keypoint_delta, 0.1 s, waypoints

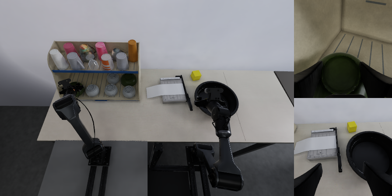R 352 736 444, 1 65 76, 100 0 -1, 80. L -541 927 663, -31 50 81, 93 0 36, 70. Camera 1017, 2 86 52, 100 -2 0

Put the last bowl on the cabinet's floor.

R501500500493500500502500501 L500509503464501484540500515
